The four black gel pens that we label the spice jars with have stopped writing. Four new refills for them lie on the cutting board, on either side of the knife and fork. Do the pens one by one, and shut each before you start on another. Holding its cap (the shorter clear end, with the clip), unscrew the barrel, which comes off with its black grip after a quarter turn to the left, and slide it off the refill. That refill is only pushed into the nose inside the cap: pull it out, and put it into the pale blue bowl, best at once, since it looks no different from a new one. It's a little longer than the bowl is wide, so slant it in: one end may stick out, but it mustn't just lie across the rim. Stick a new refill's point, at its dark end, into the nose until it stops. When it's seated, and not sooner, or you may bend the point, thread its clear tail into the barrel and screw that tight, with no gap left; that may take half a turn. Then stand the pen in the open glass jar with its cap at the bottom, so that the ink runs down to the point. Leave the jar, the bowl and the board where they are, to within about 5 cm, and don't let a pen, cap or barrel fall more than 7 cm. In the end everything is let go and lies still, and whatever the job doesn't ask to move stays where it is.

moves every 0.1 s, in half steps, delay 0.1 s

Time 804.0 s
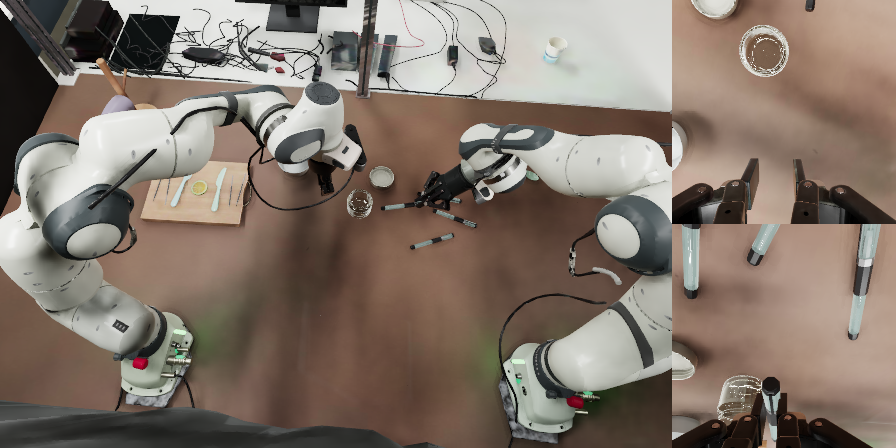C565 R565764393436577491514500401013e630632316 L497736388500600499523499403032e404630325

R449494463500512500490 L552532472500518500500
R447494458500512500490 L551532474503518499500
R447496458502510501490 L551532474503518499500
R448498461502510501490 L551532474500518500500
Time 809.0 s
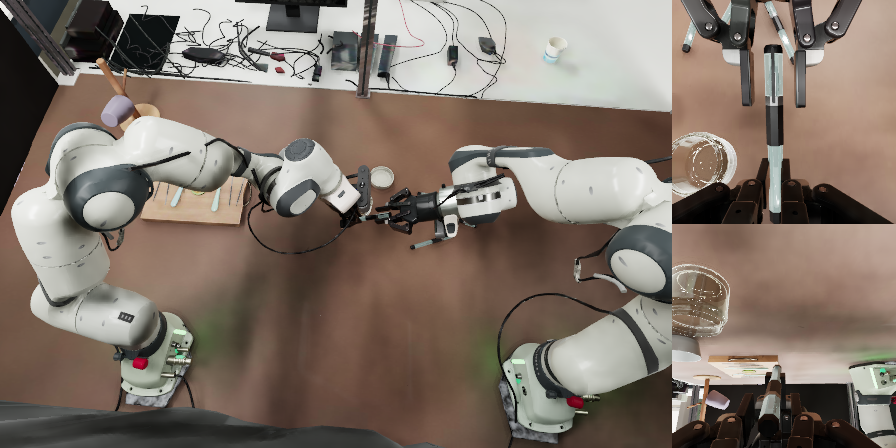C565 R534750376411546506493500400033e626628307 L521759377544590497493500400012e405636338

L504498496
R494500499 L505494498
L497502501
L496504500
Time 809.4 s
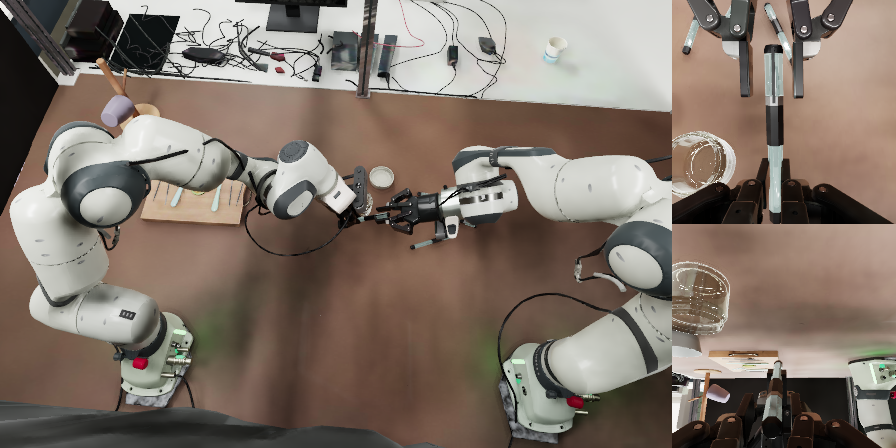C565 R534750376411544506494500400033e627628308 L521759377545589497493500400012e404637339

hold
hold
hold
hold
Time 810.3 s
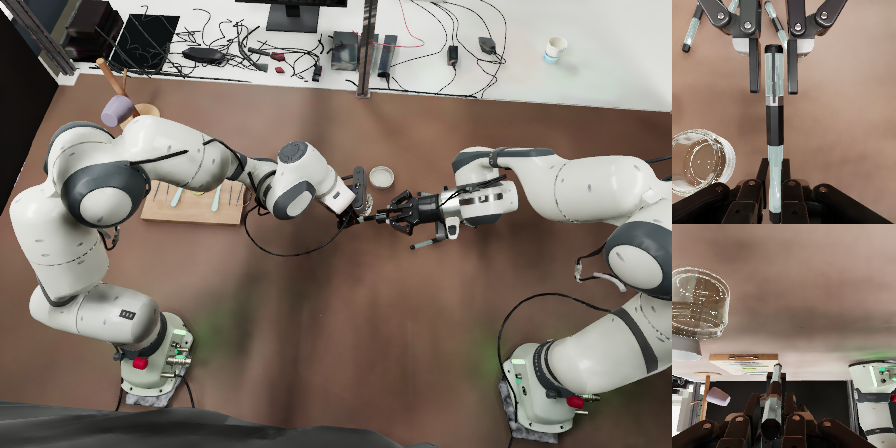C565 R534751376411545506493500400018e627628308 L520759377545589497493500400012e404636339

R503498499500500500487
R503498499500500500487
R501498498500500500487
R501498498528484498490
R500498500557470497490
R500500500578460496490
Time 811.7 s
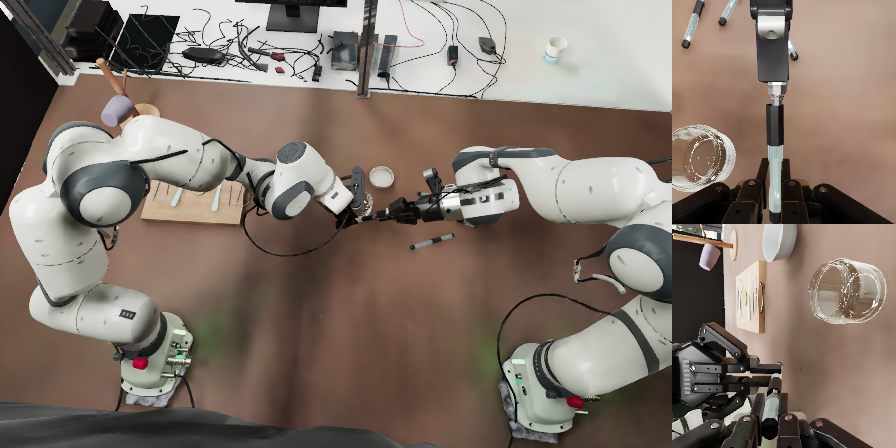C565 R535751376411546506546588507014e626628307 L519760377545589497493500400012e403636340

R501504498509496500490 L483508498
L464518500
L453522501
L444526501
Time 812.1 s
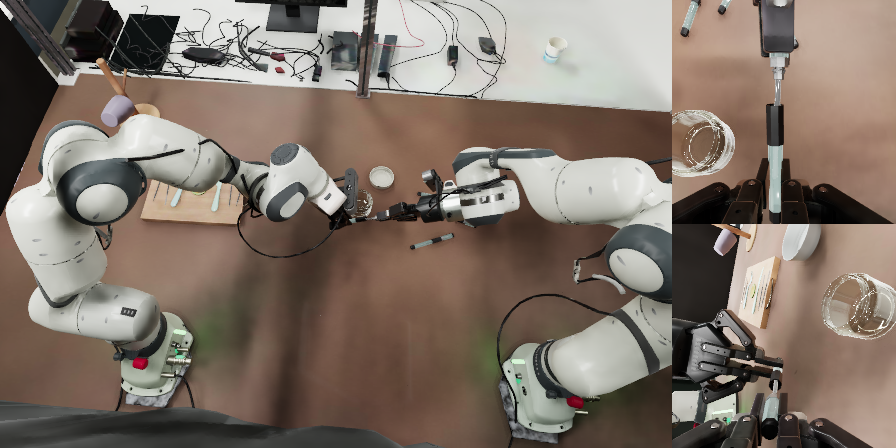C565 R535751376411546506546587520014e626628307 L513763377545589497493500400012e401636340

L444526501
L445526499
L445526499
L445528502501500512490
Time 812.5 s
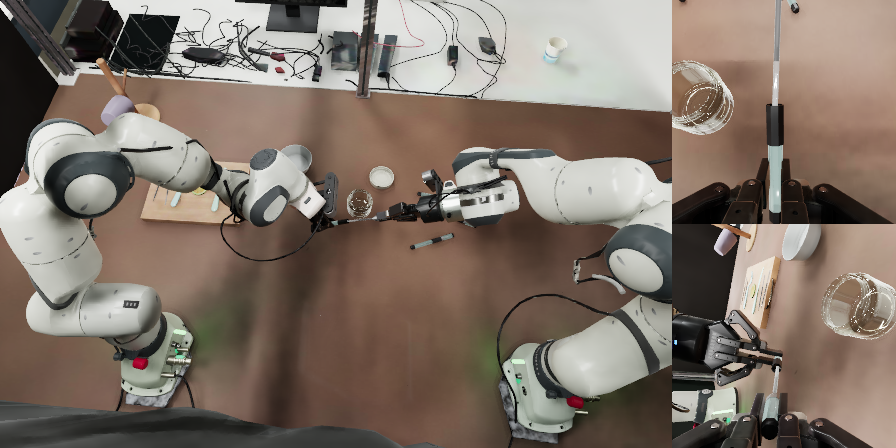C565 R535751376411546506546587520014e626628307 L502769378544590497493500400012e396636342

L445530504503500526490
L453528508504500538490
L456530512505498540490
L473524513504500524490
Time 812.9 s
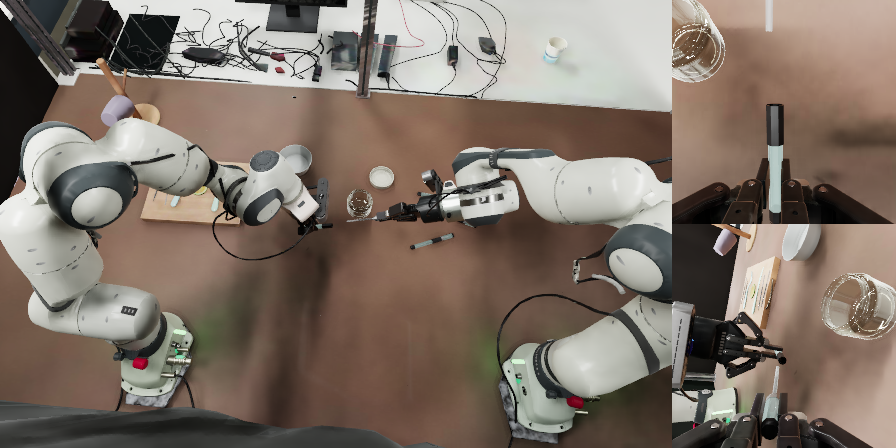C565 R535751376411546506546587520014e626628307 L487776379526597498493500400012e399633337

L479524516504500520490
L475524510501500521490
L473526513503500526490
L494514508503500513490
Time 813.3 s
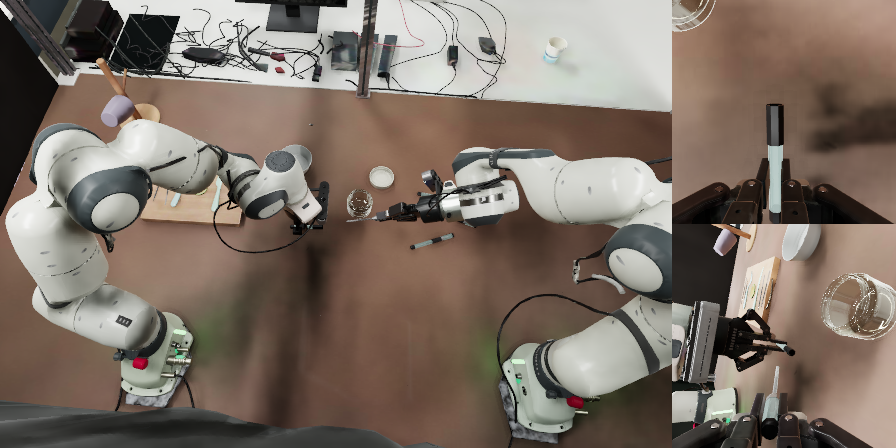C565 R535751376411546506546587520014e626628307 L480782382509600499493500400012e404635336

L496516504501500507490
L496518503
L498522504500500504490
L504516502
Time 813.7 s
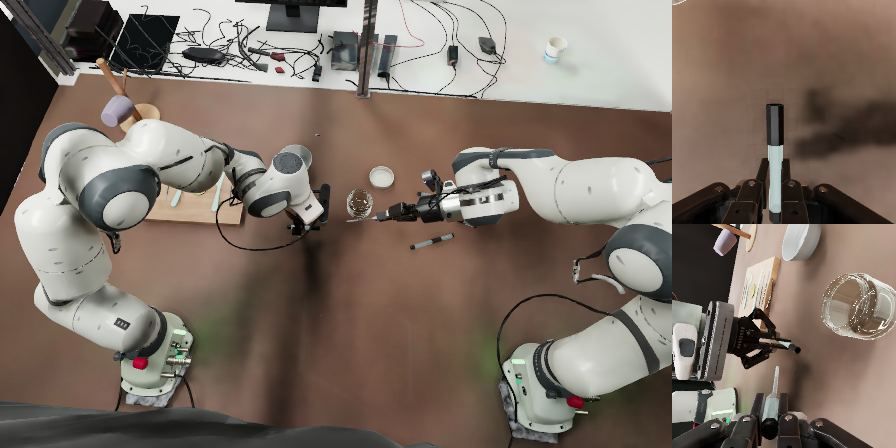C565 R535751376411546506546587520014e626628307 L478785383503600499493499400012e406636338

L504512502503500504490
L501512503
L501514503503500504490
L504514502
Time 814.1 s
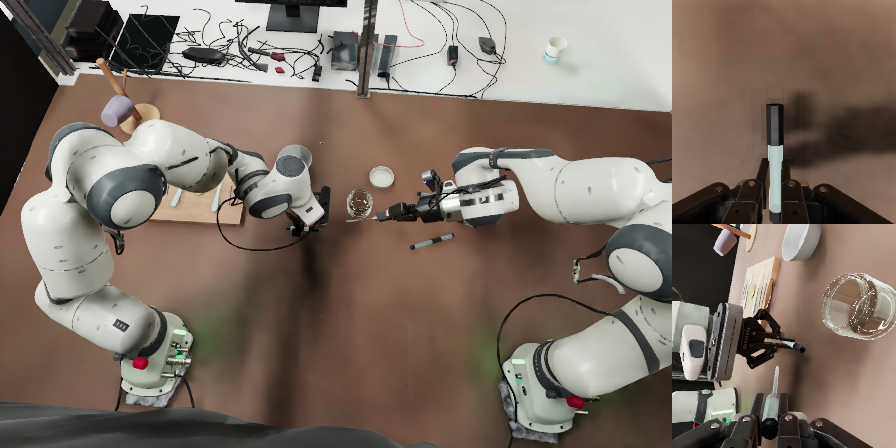C565 R535751376411546506546587520014e626628307 L477788383501600500493500400012e408638339

L505506503
L506500501
L504500500
L504500500
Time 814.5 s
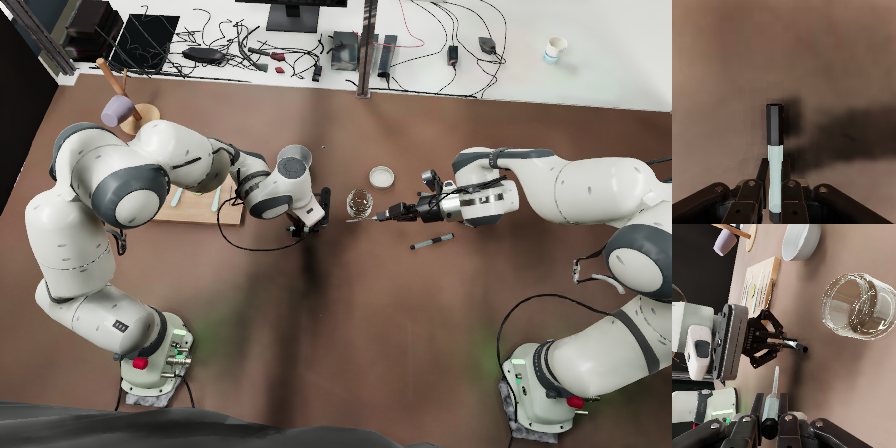C565 R535751376411546506546587520014e626628307 L477790383500600500493500400012e409639340

L504500500
L504500500
L505500498
hold
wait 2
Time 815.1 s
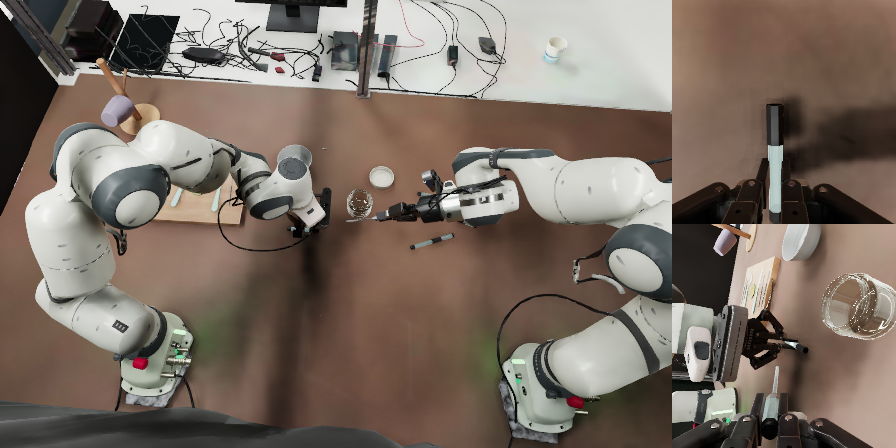C565 R535751376411546506546587520014e626628307 L477789383500600501493501400012e409639340

hold
hold
L500500500499500502517
L500500500499500502517
L500498500500500500517
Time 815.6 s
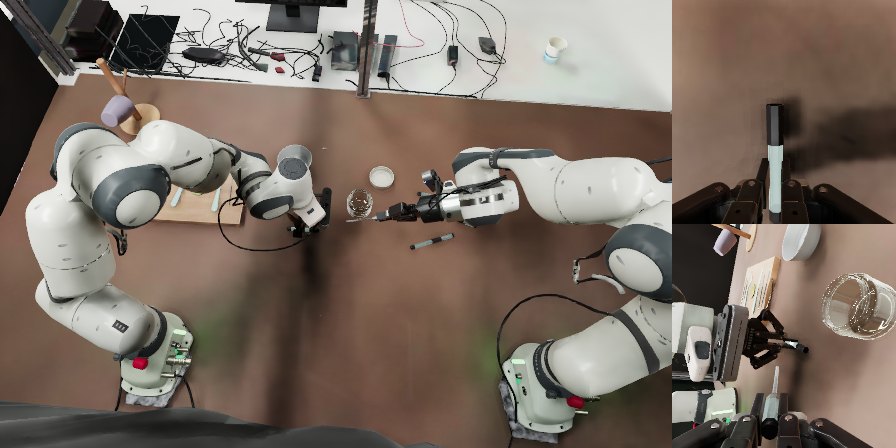C565 R535751376411546506546587520014e626628307 L477790383500600500493500400016e409639340

L501500498500500500508
L506478496499500493500
L515456496498500486500
L533446492497500483500
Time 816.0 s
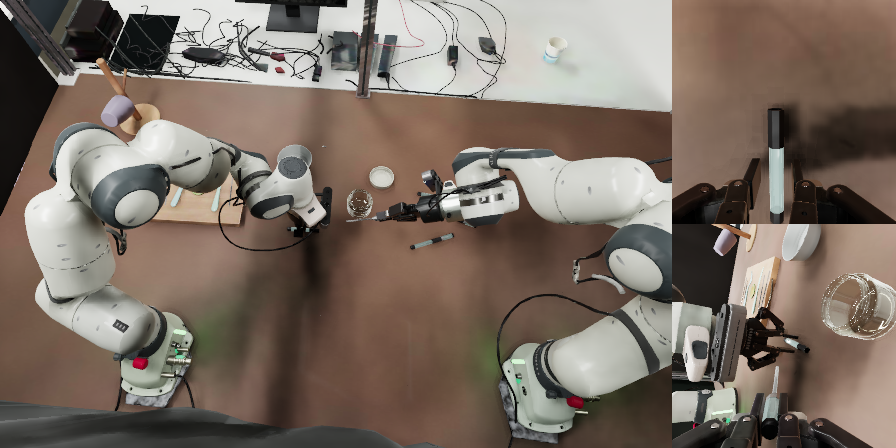C565 R535751376411546506546587520014e626628307 L478789383501600500493501400029e409639340

L547458486498500486500
L567470482497500483500
L565472486497500483500
L559470489497500483500
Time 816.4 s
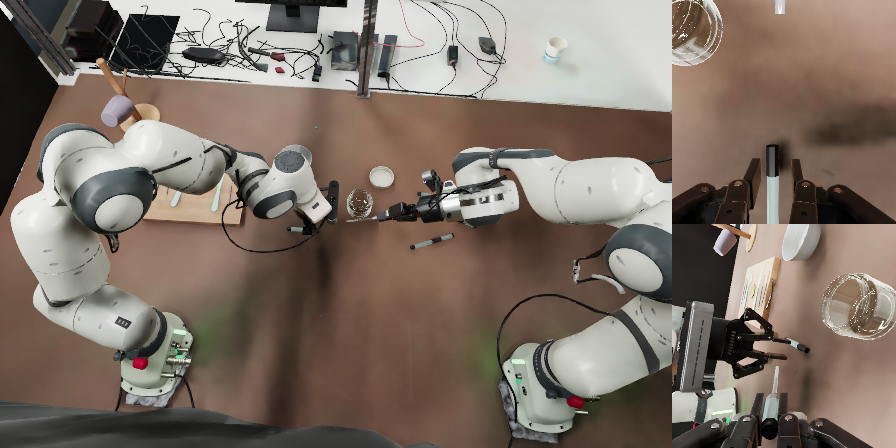C565 R535751376411546506546587520014e626628307 L490778381515599500494501400029e406635336

L562470488498500486500
L565468486499500484500
L563468489497500483500
L560466492497502483500
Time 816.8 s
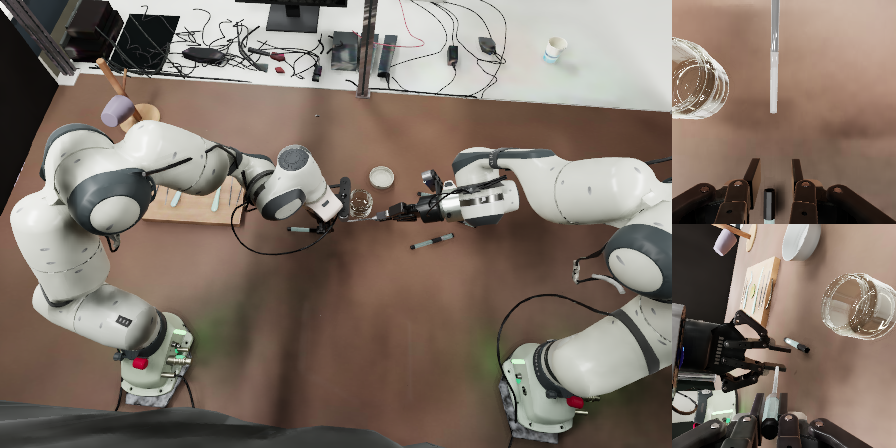C565 R535751376411546506546587520014e626628307 L501772378525597499494501400029e406635336

L559464494496502485500
L565458495497500483500
L571456493497500483500
L560462496499500484500
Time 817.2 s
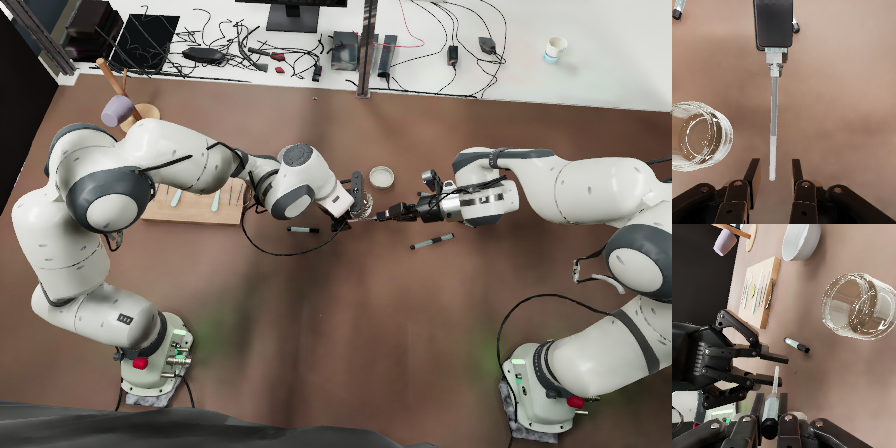C565 R535751376411546506546587520014e626628307 L516763377538593498494501400029e406636338

L548468497498500486500
L525484499498500490500
L506496501
hold
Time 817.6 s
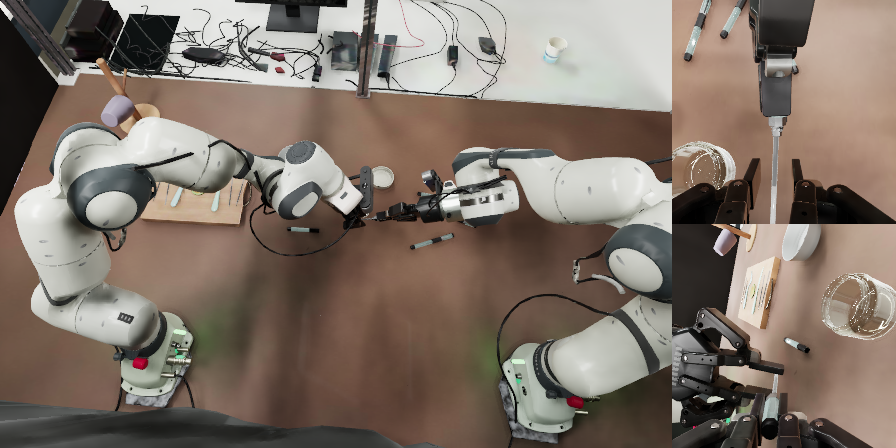C565 R535751376411546506546587520014e626628307 L524758376545589498494500400029e406637339

hold
hold
hold
hold
L503500499502506501482
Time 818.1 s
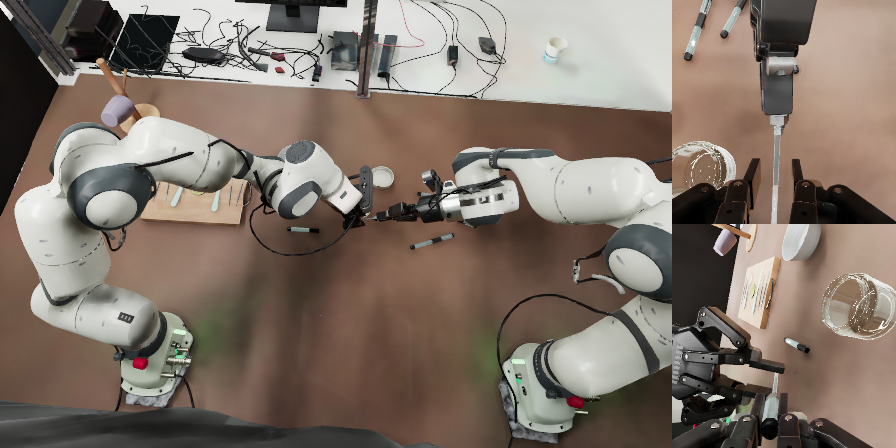C565 R535751376411546506546587520014e626628307 L524758376545589497494500400029e406637339

L503500499504510500482
L503500499502506501474
L502500501500500500485
L502500501500500500490
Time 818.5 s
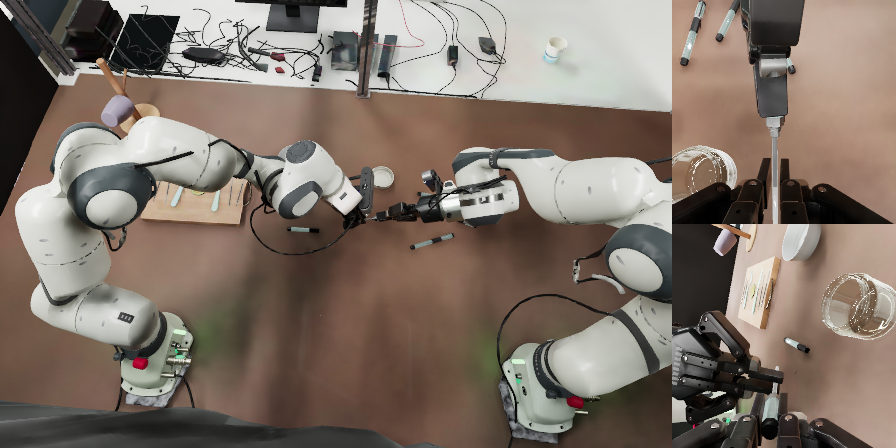C565 R535751376411546506546587520014e626628307 L525758376545589497490502401008e406637339

L502500501500500500495
L490504502
L479510503
L462518504
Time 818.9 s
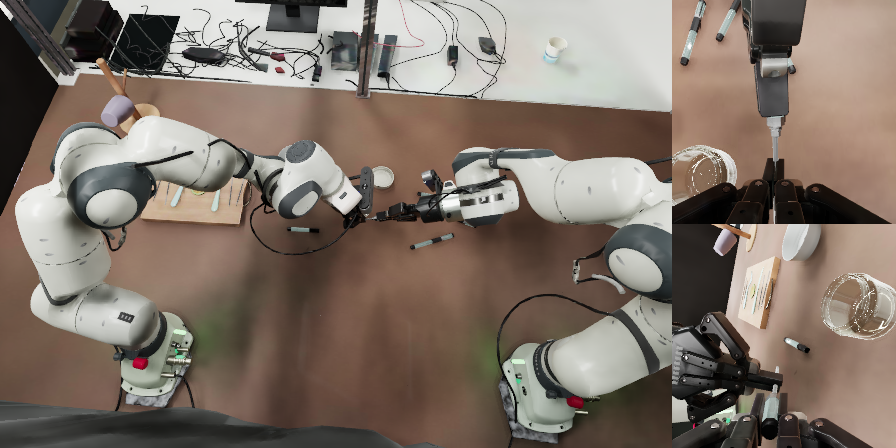C565 R535751376411546506546587520014e626628307 L524758376545589497490502401003e406637340

L455522505
L445526506502496501497
L440526508500494500497
L442522522500484500497
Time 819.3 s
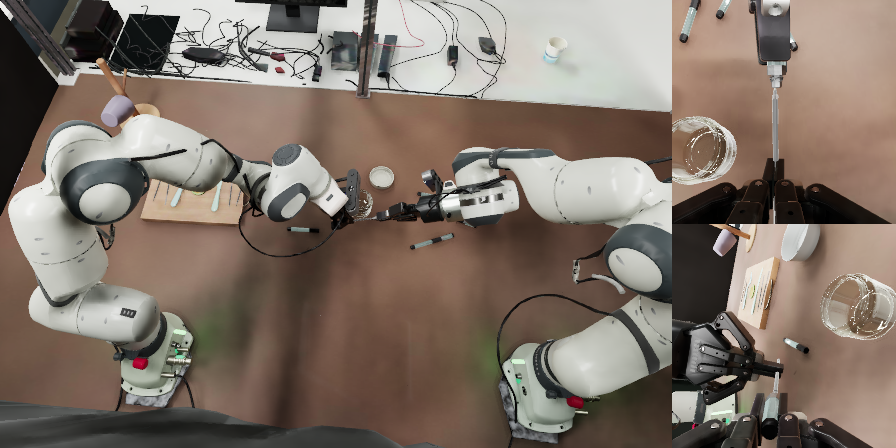C565 R535751376411546506546587520014e626628307 L515763378545589498491502400003e402637341

L445516538500474500497
L457508550502470501497
L464502554501472503497
L467502562501472503497
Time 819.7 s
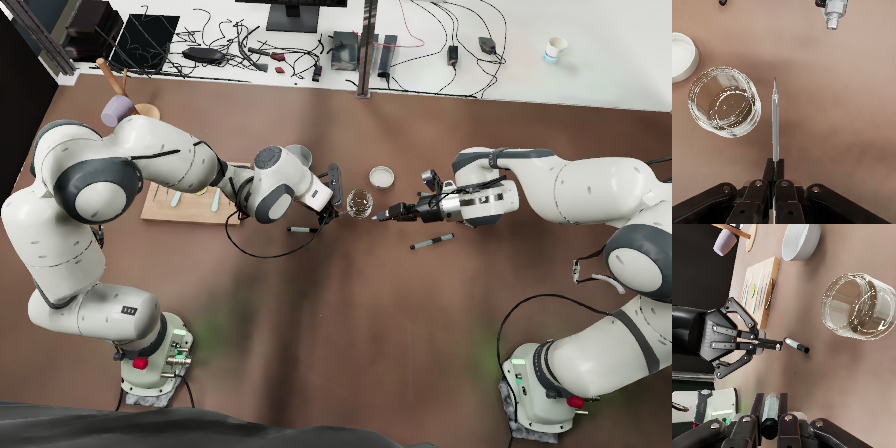C565 R535751376411546506546587520014e626628307 L504766386545589505509501400003e400635340

L469502563499472502497
L468502560500472500497
L468500560500470500497
L467502562501470503497
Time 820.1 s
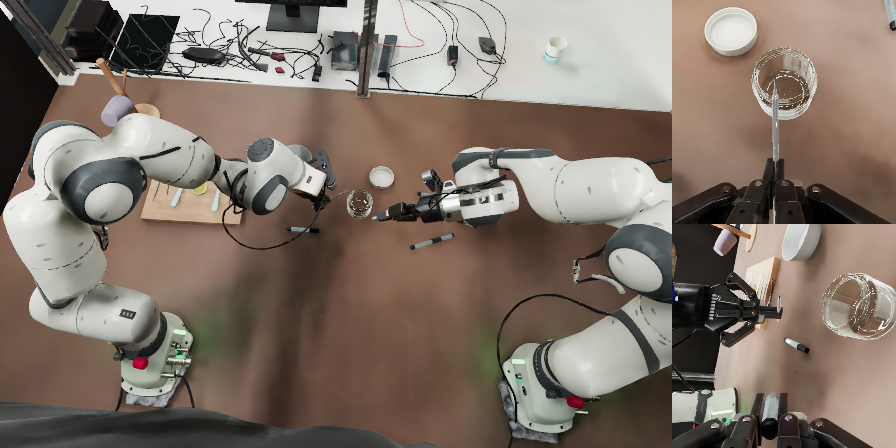C565 R535751376411546506546587520014e626628307 L497767399542590514530501405003e401635339

L468500560501472503497
L470500561500472500497
L464502563500472500497
L467502562499472502497
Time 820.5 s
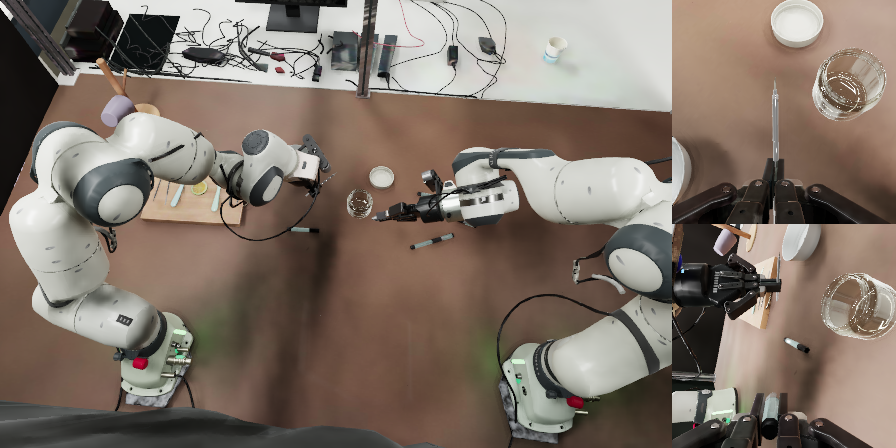C565 R535751376411546506546587520014e626628307 L491767410538590521548501412003e403636339

L472502560499472502497
L471502562499472502497
L466504564502470501497
L466504564502470501497
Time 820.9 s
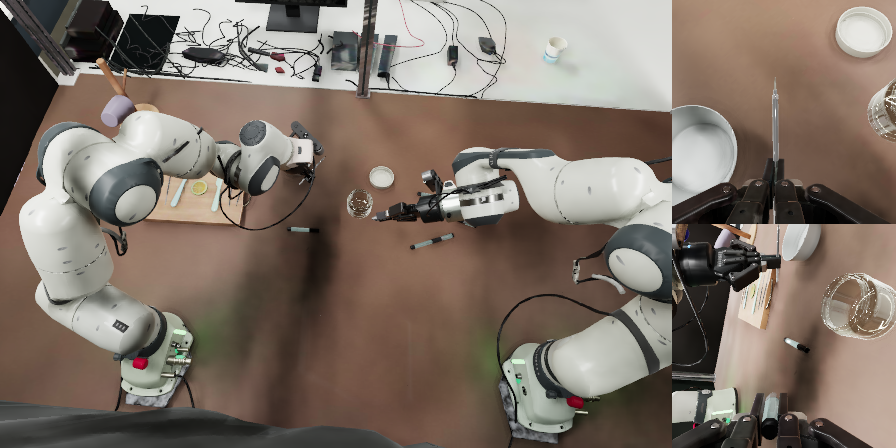C565 R535751376411546506546587520014e626628307 L483768425532590529567500426003e406638340

L470500561500472500497
L469500563499472502497
L466500564499472502497
L471506562499472502497
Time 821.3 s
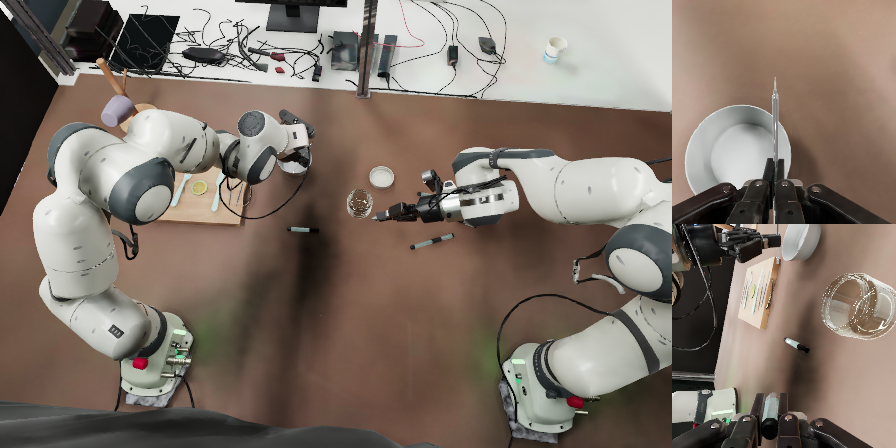C565 R535751376411546506546587520014e626628307 L476769438525590535581500442003e410640341

L471510559500472500497
L481506538502482501497
L495522515502486501497
L500534504500482500497
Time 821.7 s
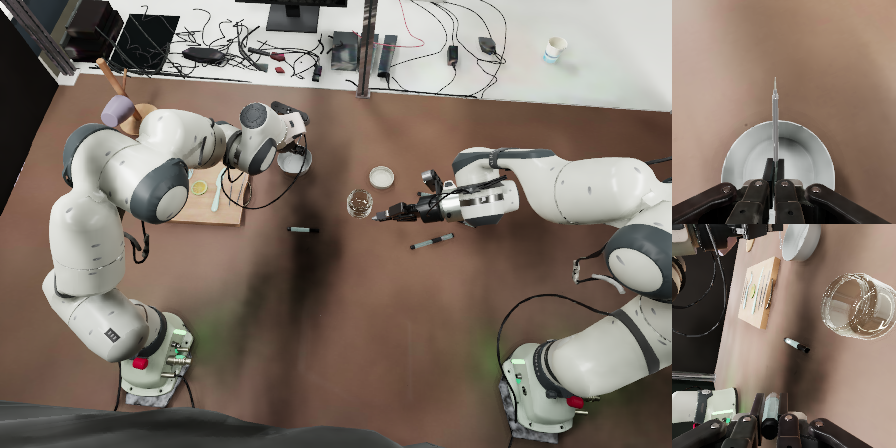C565 R535751376411546506546587520014e626628307 L471771447518591538590500456003e414644344

L495542511500482500497
L499520511500490500497
L500510504
L498512504500496500497
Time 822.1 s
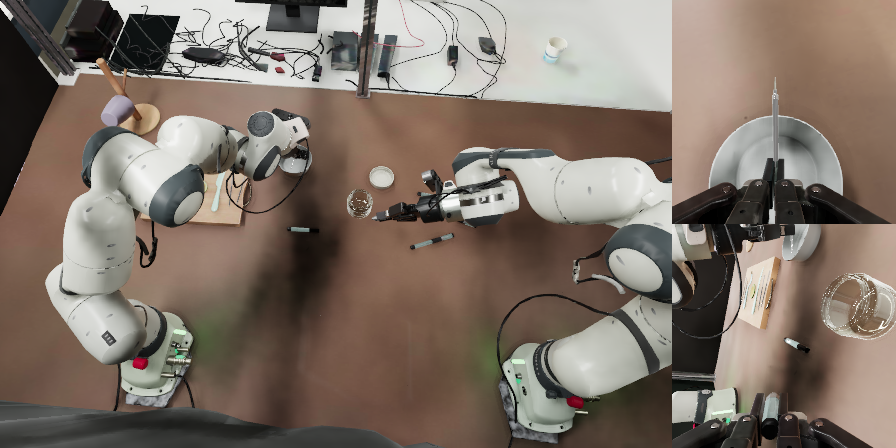C565 R535751376411546506546587520014e626628307 L471778448515591539593500464003e419648345

L497520501
L501516503
L503510504502496501497
L501510503
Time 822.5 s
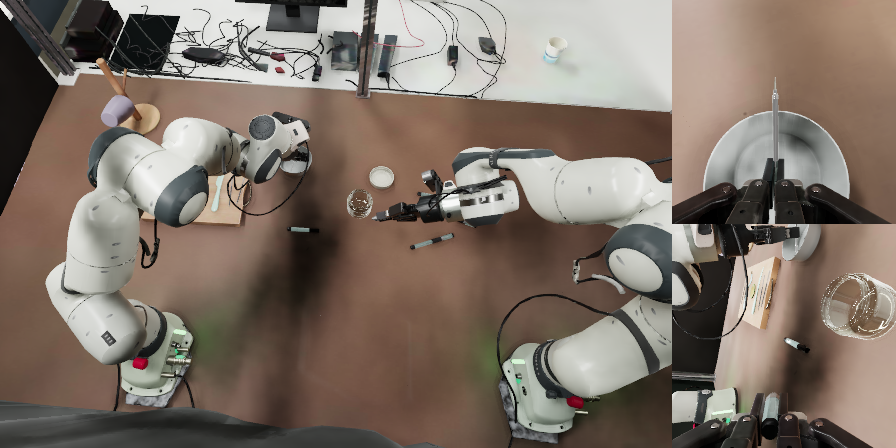C565 R535751376411546506546587520014e626628307 L470781448514591539594500465003e420650346

L503512504
L501512503501498498497
L497504505
hold
